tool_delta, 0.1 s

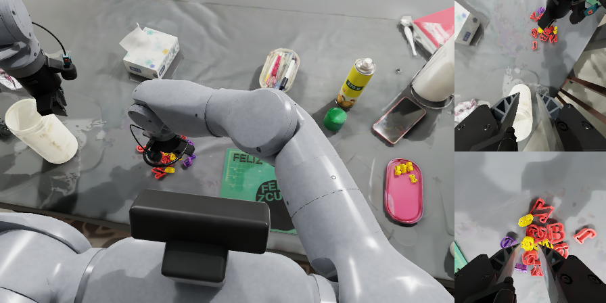R -150 837 385, 0 100 0, -90 0 43, 27. L -378 635 406, 0 100 0, 28 -1 -96, 29. Camera 864, 0 90 43, 100 0 0

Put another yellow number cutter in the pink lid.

R501499501500501501495 L500500500500500500499
